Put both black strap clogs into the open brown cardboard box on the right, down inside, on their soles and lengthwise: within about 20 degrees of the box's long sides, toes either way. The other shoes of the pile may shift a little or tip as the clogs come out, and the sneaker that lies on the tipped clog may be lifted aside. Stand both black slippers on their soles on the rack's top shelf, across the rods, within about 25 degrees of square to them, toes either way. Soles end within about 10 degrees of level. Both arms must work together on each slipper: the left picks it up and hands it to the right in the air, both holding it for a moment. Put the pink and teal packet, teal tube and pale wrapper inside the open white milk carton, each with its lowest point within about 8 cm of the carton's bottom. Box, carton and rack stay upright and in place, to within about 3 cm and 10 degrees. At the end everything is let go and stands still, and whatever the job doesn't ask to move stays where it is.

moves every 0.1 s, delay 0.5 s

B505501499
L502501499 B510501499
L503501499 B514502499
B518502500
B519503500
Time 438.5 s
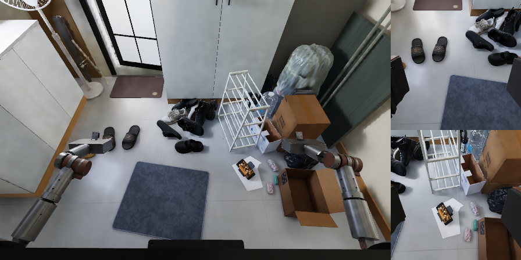C554 R619694380501568574600500499072e621647249 L387693376499567574600500501072e384646244 E500554

B519503499
B519503500
B519503500
B519503500
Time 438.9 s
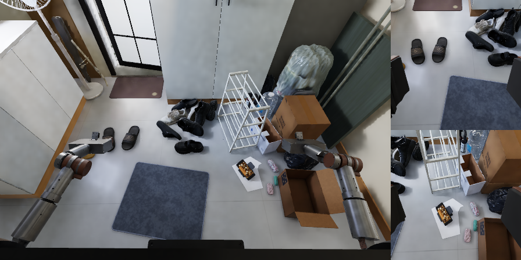C554 R618694381501568574600500499072e621647250 L387693377499567574600500501072e384646245 E500554

B519503500
B519503500
B519503500
B519503500
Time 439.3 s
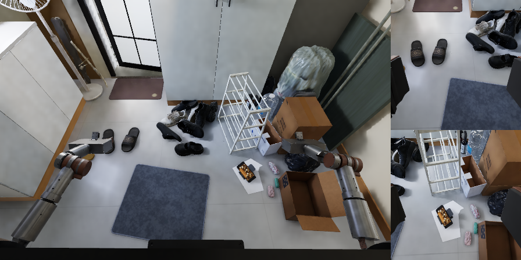C554 R611694379504568574600500495072e609647247 L380693384502567574600500497072e372646252 E500554

B519503500
B519503500
B519503499
B519503500
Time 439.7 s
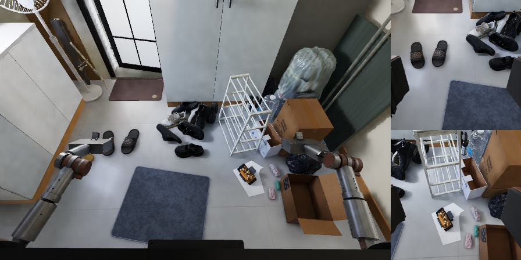C553 R615693381502568574600500498072e616647249 L384693379500567574600500500072e379646247 E500554

B519503500
B519503500
B519503500
B519503500
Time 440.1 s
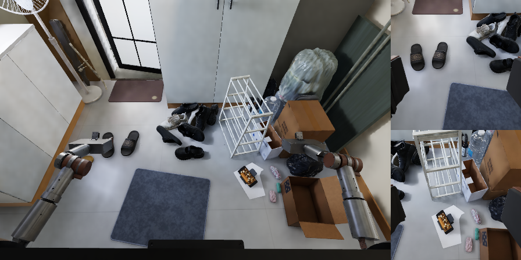C553 R619692386502568574600500498072e620645255 L388691385500567574600500500072e384644253 E500554

B519503500
B519503500
B519503500
B519503500
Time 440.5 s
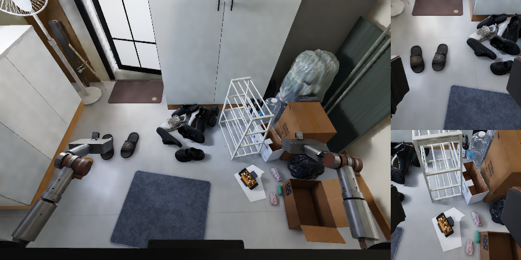C554 R621692379503568574600500497072e620645248 L390691381501567574600500498072e383644249 E500554

B519503500
B520503500
B520503500
B520503500
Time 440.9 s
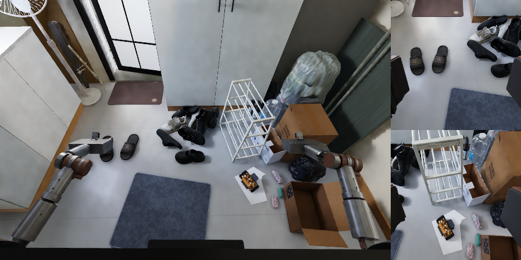C553 R617695377503568574600500497072e617648246 L386695378501567574600500499072e380648247 E500554

B519503500
B519503500
B519503500
B519503500
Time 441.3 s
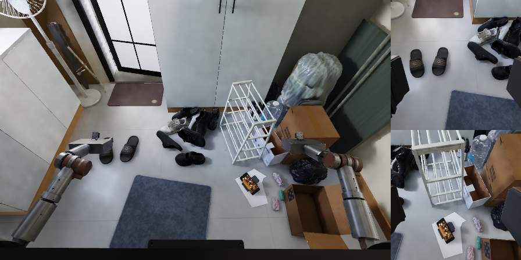C554 R618698378502568574600500497072e619651246 L387697378501567574600500499072e382650246 E500554

B519503500
B519503500
B519503500
B519503500
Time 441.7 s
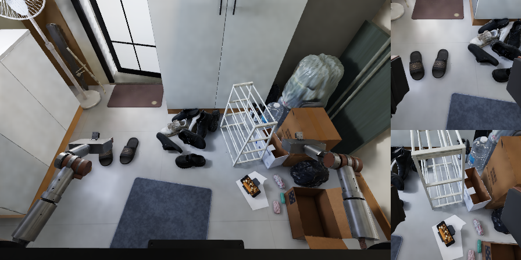C555 R615699378501568574600500498072e617652247 L384698376500567574600500500072e380651244 E500554

B519503499
B519503499
B519503500
B519503500
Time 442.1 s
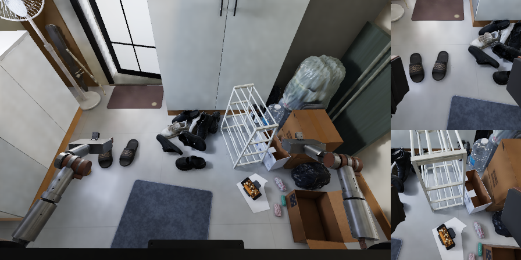C554 R618694376504568574600500495072e615647245 L386693381502567574600500497072e378646250 E500554

B519503500
B519503500
B519503500
B519503500
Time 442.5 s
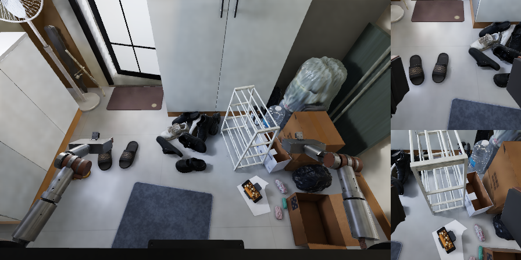C554 R619698375502568574600500497072e619651243 L388697375501567574600500499072e382650243 E500554

B519503500
B519503500
B519503500
B519503500
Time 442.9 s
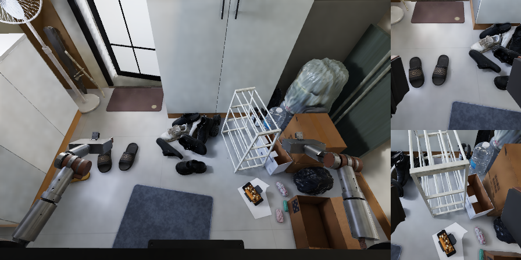C554 R617692381502568574600500498072e617645249 L385691380501567574600500499072e380644248 E500554

B519503500
B519503500
B519503499
B519503500
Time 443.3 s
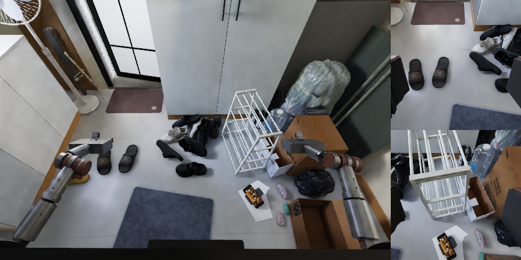C554 R615695378502568574600500497072e615648246 L384694377501567574600500499072e378647246 E500554

B519503500
B519503500
B519503500
B519503500
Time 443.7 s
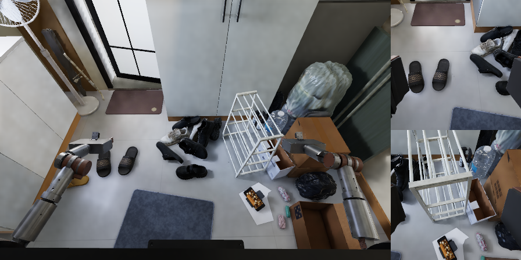C553 R619693379503568574600500496072e618646247 L387693381501567574600500498072e381646249 E500554

B519503500
B519504500
B519504500
B519503500
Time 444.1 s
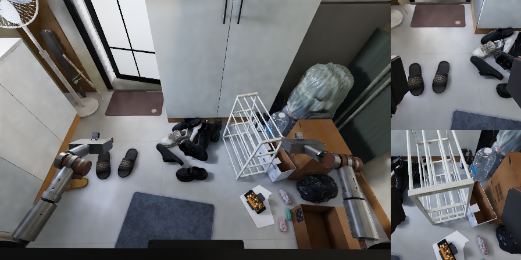C554 R618695379502568574600500497072e618648247 L387694378501567574600500499072e382647247 E500554

B520503500
B520503500
B520503499
B519503500
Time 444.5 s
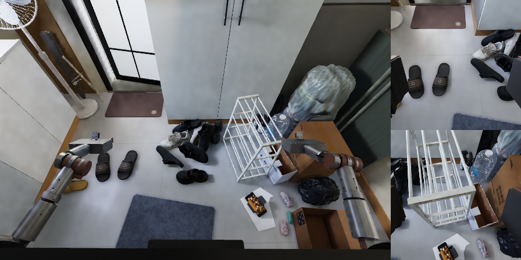C554 R617696380502568574600500498072e619649249 L386695378500567574600500500072e382648247 E500554

B519503500
B519503500
B519503500
B519503500
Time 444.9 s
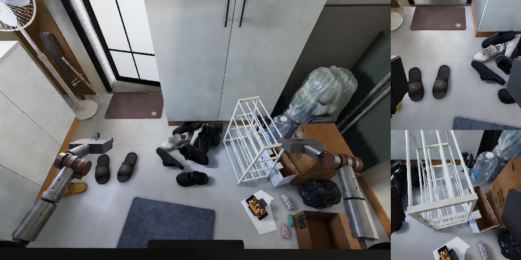C553 R618698378503568574600500497072e617651246 L386697379501567574600500499072e380650247 E500554

B519503500
B519503500
B519503500
B519503500
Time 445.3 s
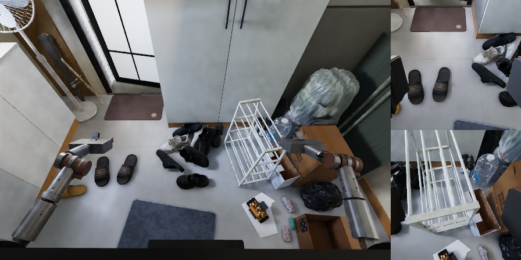C553 R612693376502568574600500497072e612646245 L381693377501567574600500499072e375646245 E500554

B519503500
B519503500
B519503500
B519503500
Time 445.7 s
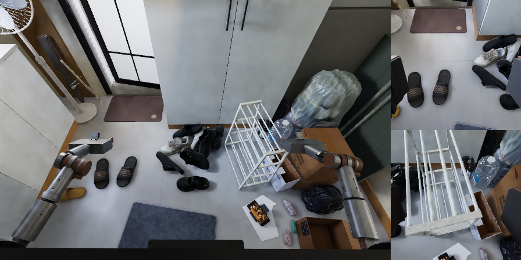C554 R620690382502568574600500497072e620643250 L389689382501567574600500499072e383642250 E500554

B519503500
B519503500
B519503500
B519503500
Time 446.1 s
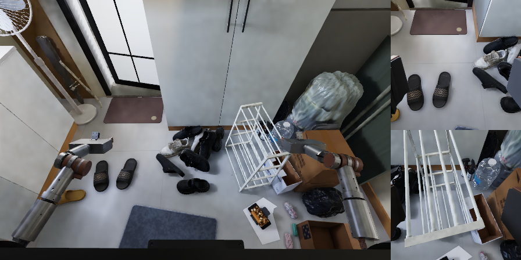C554 R614694378503568574600500497072e614647247 L383693379501567574600500499072e377646247 E500554

B519503500
B519503500
B519503500
B519503500
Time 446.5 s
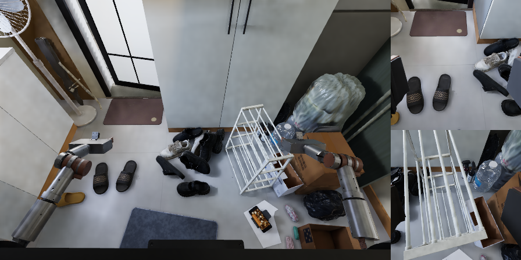C553 R619695377503568574600500497072e618648245 L387694379501567574600500498072e381647247 E500554

B519503500
B519503500
B519503500
B519503500
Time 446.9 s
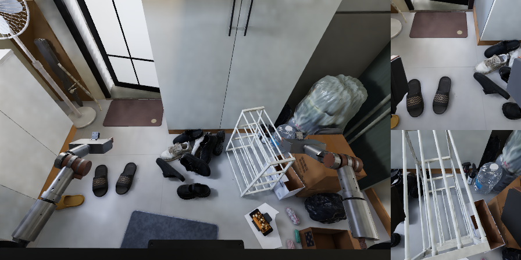C553 R616695382503568574600500497072e615649251 L385695384501567574600500498072e378648252 E500554

B519503500
B519503500
B519503500
B519503500
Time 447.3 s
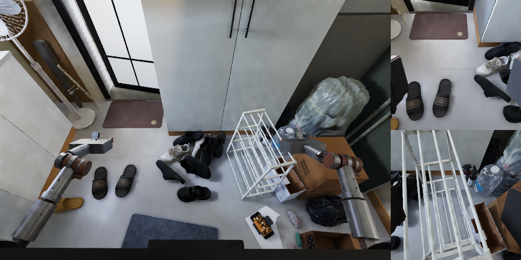C554 R615695382502568574600500497072e615648250 L384694382501567574600500499072e379647250 E500554

B519503500
B519503499
B519503499
B519503500
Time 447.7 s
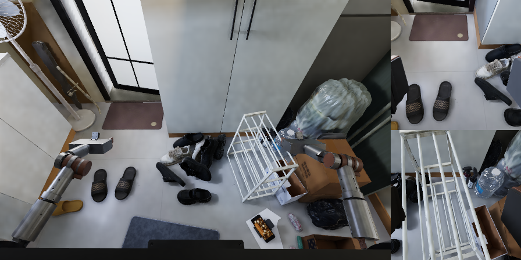C554 R617695377502568574600500497072e617648246 L386694377501567574600500499072e380647245 E500554

B519503500
B519503500
B519503500
B519503500
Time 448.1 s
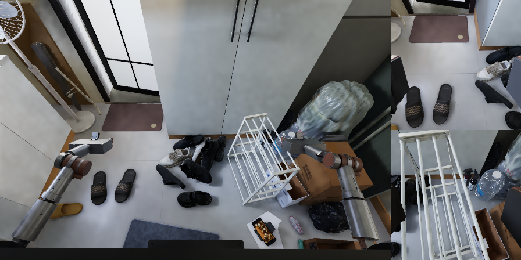C553 R615696377503568574600500496072e614649246 L383695379501567574600500498072e377648248 E500554

B519503500
B519503500
B519503500
B519503500
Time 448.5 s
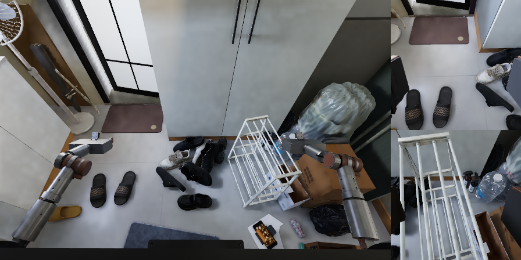C555 R617698376502568574600500497072e618651244 L386697375501567574600500499072e381650244 E500554

B519503500
B519503500
B519503500
B520503500
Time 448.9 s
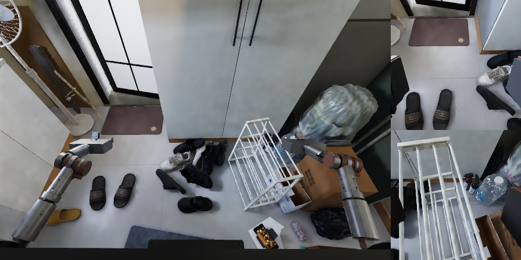C554 R621695381503568574600500497072e621648250 L390694383501567574600500498072e384647251 E500554

B515503500
B510502500
B505502500
hold
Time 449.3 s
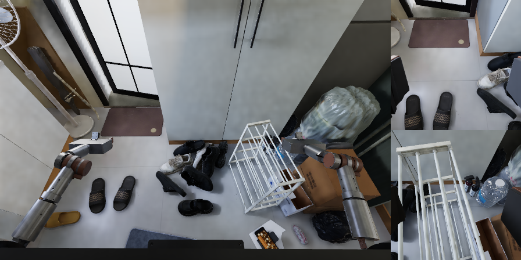C553 R616695378502568574600500497072e617648246 L385694378501567574600500499072e380647246 E500554

hold
hold
R503503489497501500494 L498500497500502502468
R507506478494502500494 L496502493501505505468
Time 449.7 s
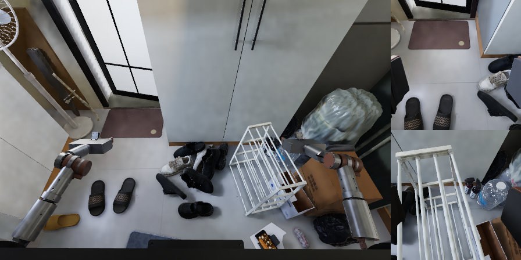C553 R618694379502568574600500498072e619648248 L386694378500567574600500500072e382647246 E500554

R513510463490502501500 L494504488501508508489
R516513450487503501500 L492506484501510510500
R519514445487504500500 L490507480501513513500
R519515443487503501500 L488509477501515515500
R520516442487503501500 L488509476502515515500
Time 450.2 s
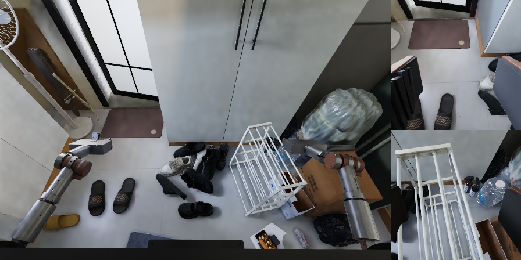C553 R619695375503571571600499497067e620647245 L386694376501567574600503496044e379646244 E500554

R521516442488503500500 L488509476501515516500
R521515442489502500500 L488509476501515516500
R520515441489502500500 L488509476502515515500
R520516441490502500500 L488510476501515515500
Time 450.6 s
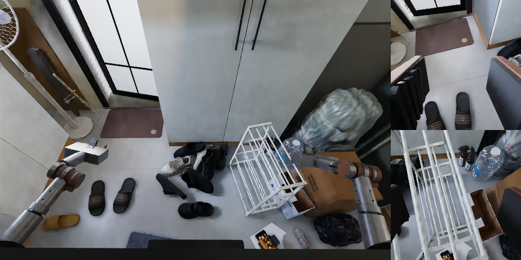C553 R626701352504584555600500492067e623646234 L382697369503566575595522477042e369643237 E500554

R520516441491502500500 L488509476501515515500
R520516440491502500500 L488508476502515515500
R519515440491502500500 L487509476502514516500
R519515440492501500500 L487509476501514516500
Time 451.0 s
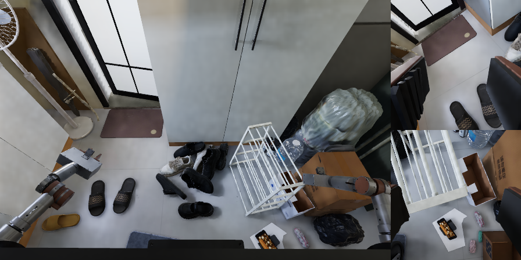C553 R635708326505592539599499489066e628642220 L377700359505564577579545458042e357638228 E500554

R519516439493501500500 L488508476501515515500
R519516438493501499500 L488508476501515515500
R518515439493501499500 L487509476501514515500
R518516439493501499500 L487509477502515515500
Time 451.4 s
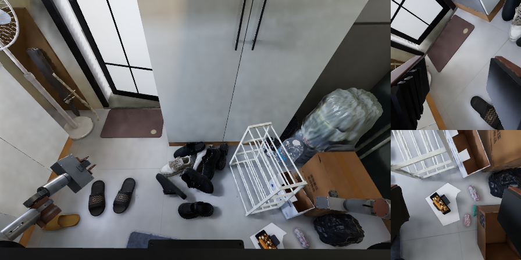C553 R643715301506596526599498486066e632635205 L373703349508563577554562444042e349632221 E500554

R518516440494501499500 L487509477502515515500
R516515442495501500500 L489507480501512513500
R515515444495500500500 L491506482501510511500
R511511458496500499500e490489486 L493504487501507508500
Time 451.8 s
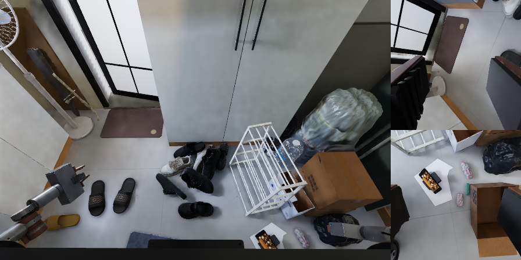C553 R652721276507598517599495485066e634626191 L368707339511564576524573436042e345627214 E500554

R507507472e486496491 L495504491500505505500
R502503487 L498501497500503502500
R500500498
hold
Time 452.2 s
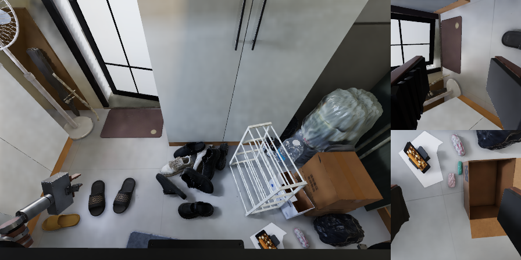C553 R659728252508599510599493485066e634617182 L364709331514564576495577436042e345624209 E500554

hold
R500507500e500507500 L500507499e502508499
R500514500e500514500 L500514500e501514499
R500516500e501519499 L500516501e496518500
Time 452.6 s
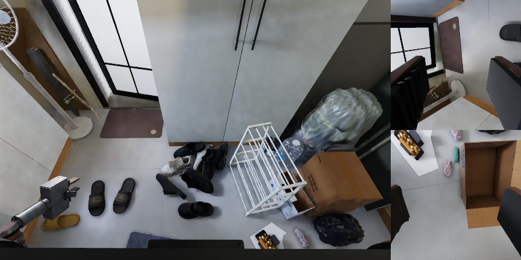C553 R661730244509599508599493485066e631615178 L363711328514564575489577437042e345623207 E500554

R500518500e501520498 L500518500e497520499
R500518501e501519500 L500518500e499519499
R500516500e501520498 L500516500e495519499
R500518500e501521498 L500518500e496520499
R500518501e501520500 L500518500e498519499
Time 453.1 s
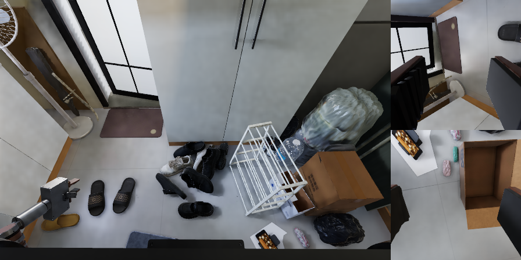C553 R661732247509599508599493485066e631616181 L363712332515564575489577437042e346624210 E500554

R500518500e501518500 L501518500e500518499
R500518500e500518500 L500518499e500518499
R500516501e501520498 L500516500e496518499
R500518500e501521498 L500518500e496520499
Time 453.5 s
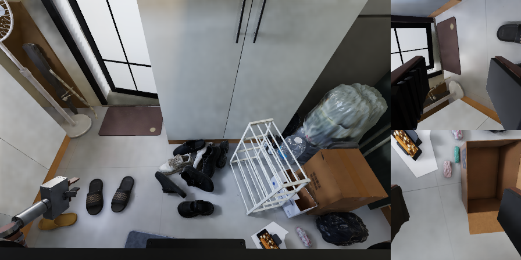C554 R656733241509599508598493484066e626616175 L358713328515564575488577437042e341625207 E500554

R500518500e501519499 L500518500e498518500
R500517500e501518500 L500517500e500518500
R500516500e501519498 L500516501e496518499
R500518500e501521499 L500518500e496520499
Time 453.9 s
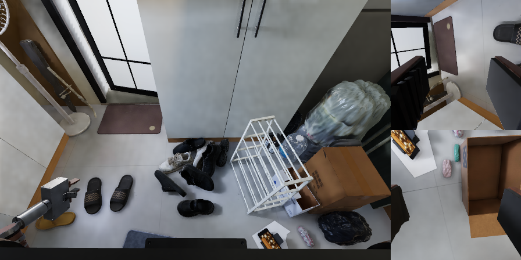C554 R661733243509599508599493485066e631616177 L363713328515564575489577437042e346625207 E500554

R500518500e501519500 L500518499e499518499
R500518500e500518500 L501518499e500518500
R500516501e501519499 L500516501e496518500
R500518500e501521499 L500518501e496520500
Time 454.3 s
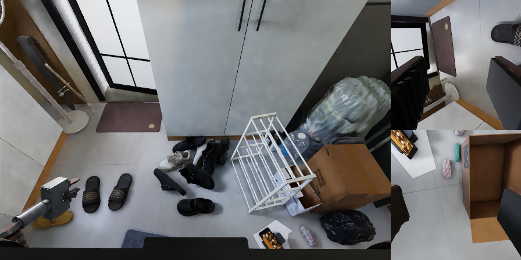C553 R658732242509599508598493484066e628616177 L361713330515564575488577437042e343625209 E500554

R500518499e501519499 L500518499e499518499
R501517500e501518500 L500517499e500517499
R501517500e500518501 L500518500e500517500
R499516501e501519499 L500516501e496518500
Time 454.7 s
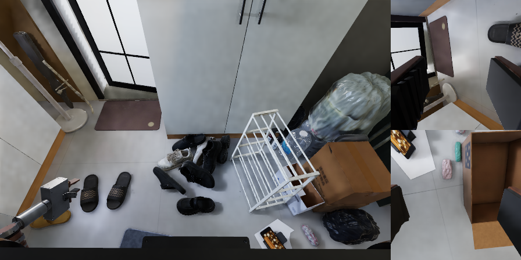C554 R657733240509599508598493483066e627617175 L361713329515564575488577437042e343625208 E500554

R500518500e501521499 L500518500e496519500
R501518500e501519500 L500518500e499518499
R500518500e501518500 L500517500e500518500
R499516501e501519499 L500516500e496518499
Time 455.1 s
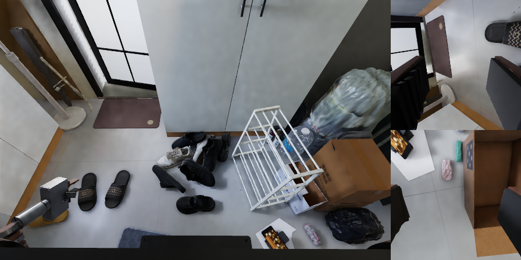C554 R661733243509599508599492485066e631618178 L362715327514565575489576436042e346626206 E500554

R500518500e501521498 L500518500e497520499
R501518500e501519500 L500518500e499519500
R500517500e500518500 L500517500e500518500
R500516500e501519498 L500516500e496518499
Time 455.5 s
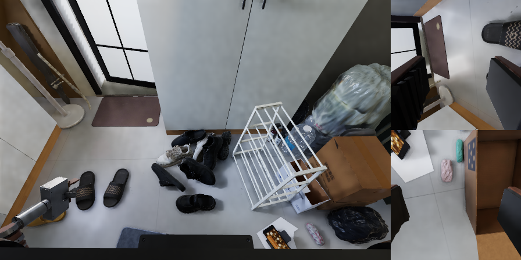C554 R662733242509599508598492484066e631617177 L363714328515565575489576436042e346626208 E500554

R500518500e501521498 L501518500e497520499
R500518501e501520500 L500518500e499519500
R500518500e501518500 L500518500e500518500
R500518500e500518500 L500518500e500518500
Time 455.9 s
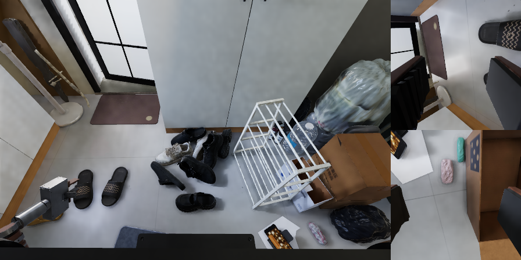C553 R663731246509599508599492485066e634616180 L364712329514565575490576436042e348624208 E500554

R500516500e501519499 L500516501e496518500
R500518500e501520498 L500518500e496519499
R500512501e500513500 L500512499e499512499
R500504501e501508498 L500504500e495506499
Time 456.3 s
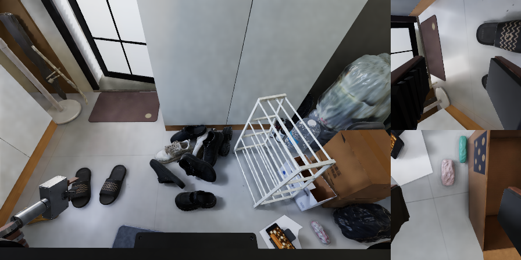C555 R659734241509599508598492484066e628619175 L360715326514565575488576436042e343627205 E500554

R500502500e502507497 L500502501e492506499
R501504500e501505499 L500505500e498505500
R500503500e501504500 L500503500e500503500
R500503500e500504500 L500502500e499503499
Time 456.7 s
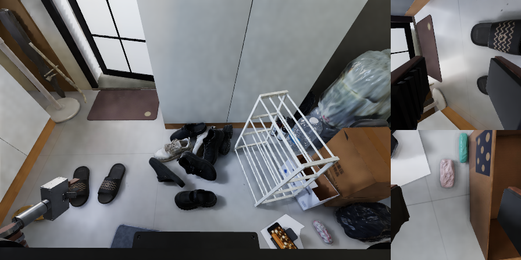C553 R661734244509599507598492483066e630618179 L362716331515565575488576436042e345627211 E500554

R500502500e501504499 L500502500e498504499
R500502500e501505499 L500503500e498504499
R500503500e501506499 L500503500e497505499
R500503501e502506498 L500502500e495505499
